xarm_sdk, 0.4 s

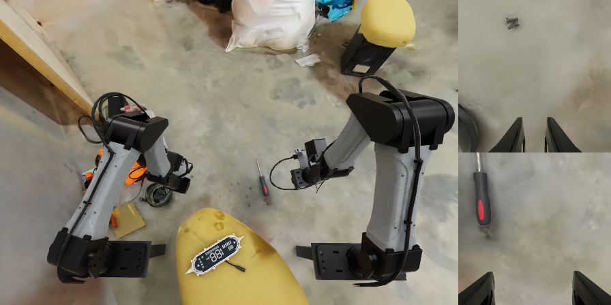R 266 -272 222, 14 4 -99, 21 -98 -1, 57. L 263 212 93, 7 -16 -98, -31 -94 13, 17. Camera 50 2 997, 39 1 -92, 1 -100 0
right.set_servo_cartesian([265.9, -271.6, 222.0, -179.5, -8.4, 12.3])
right.set_gripper_position(491)
left.set_servo_cartesian([263.3, 212.4, 93.0, 172.5, -6.8, -17.4])
left.set_gripper_position(149)

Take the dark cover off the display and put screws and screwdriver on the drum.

right.set_servo_cartesian([265.8, -271.6, 221.9, -179.5, -8.3, 12.3])
right.set_gripper_position(501)
left.set_servo_cartesian([289.7, 148.4, 100.1, 175.0, -9.4, -23.7])
left.set_gripper_position(211)
